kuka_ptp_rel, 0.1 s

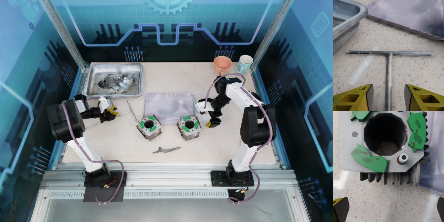R joints 8 103 77 -71 -29 -102, 287 -183 110, -17 47 -87, 95 33 -1, 93. L joints 22 112 59 -33 60 84, 357 295 54, 36 -79 -50, -91 -42 1, 34. Camera -169 2 960, 50 1 -86, 0 -100 -1

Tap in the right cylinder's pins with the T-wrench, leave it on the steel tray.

R: PTP_REL {A1 0.15, A2 0.03, A3 -0.74, A4 1.24, A5 -0.02, A6 -0.04}
L: PTP_REL {A1 -0.12, A2 0.45, A3 -0.30, A4 1.16, A5 -0.31, A6 -0.35}
L: GRIP(33.4)
